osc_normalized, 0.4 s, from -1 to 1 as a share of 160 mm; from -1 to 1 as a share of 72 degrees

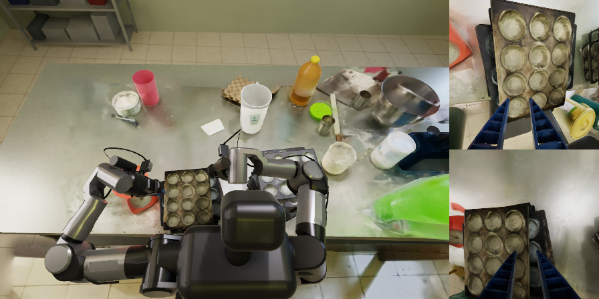R 368 63 258, 32 29 -90, 10 -96 -27, 29. L 286 297 246, 17 -36 -92, 8 -92 38, 27. Camera -96 49 1243, 52 -2 -85, -1 -100 2

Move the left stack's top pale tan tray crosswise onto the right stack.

[-0.033, 0.124, -0.499, -0.002, 0.003, -0.001, 0.42, -0.064, 0.062, -0.439, 0.001, 0.001, -0.003, 0.46]
